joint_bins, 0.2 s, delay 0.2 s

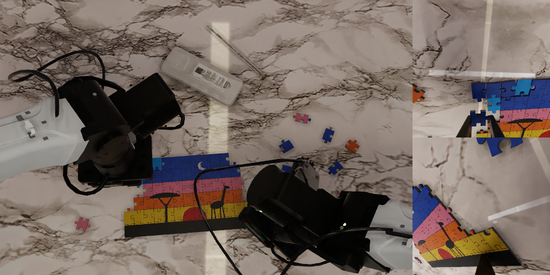R joints 65 95 42 -8 -1 100, 153 -83 17, 20 44 -88, -54 -70 -47, 0. L joints -53 113 78 -54 2 -57, 214 109 32, -1 -4 -100, 7 -100 4, 18. Camera -2 -4 859, 32 -1 -95, 2 -100 2

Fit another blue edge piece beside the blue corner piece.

128 128 128 128 128 128 0 128 129 128 129 128 128 43
